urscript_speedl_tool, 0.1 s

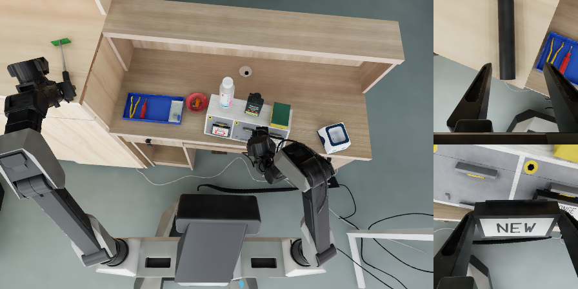R 186 922 339, 9 66 74, 99 -11 -2, 76. L -486 703 433, -19 74 64, 96 -1 29, 50. Camera 1018, 1 94 33, 100 -1 0

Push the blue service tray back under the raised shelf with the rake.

speedl(in_tool([0.004, -0.051, 0.009, -0.19, 0.17, 0.47]), a=5) # right
rq_move(170) # right
speedl(in_tool([0.003, 0.022, -0.004, -0.03, 0.02, 0.02]), a=5) # left
rq_move(133) # left
